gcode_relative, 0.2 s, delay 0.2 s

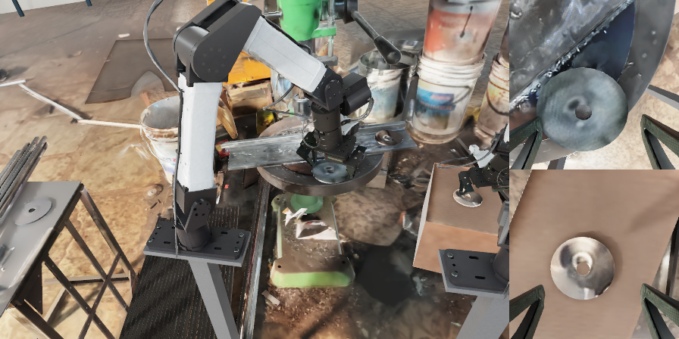R 508 -419 277, 31 9 -95, 25 -97 -1, 97. L 256 22 539, 19 -10 -98, -38 -92 2, 98. Camera -413 4 1065, 75 24 -61, 22 -97 -11

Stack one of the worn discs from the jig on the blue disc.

T1 G91 G1 X0.0 Y0.0 Z0.0 A0.0 B0.0 C0.0 S98.2
T2 G91 G1 X0.0 Y-0.7 Z0.2 A-0.2 B0.0 C-0.1 S98.2
